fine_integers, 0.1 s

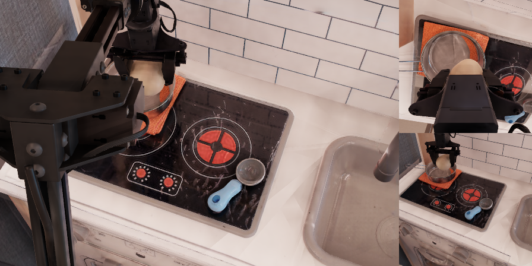R 365 115 71, 2 -2 -100, 26 -96 2, 45. Camera -10 -108 606, 50 20 -84, 38 -93 0
36525,11510,7140,30934,4144,225,4506

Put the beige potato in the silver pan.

37006,13139,7010,31035,4205,-95,0
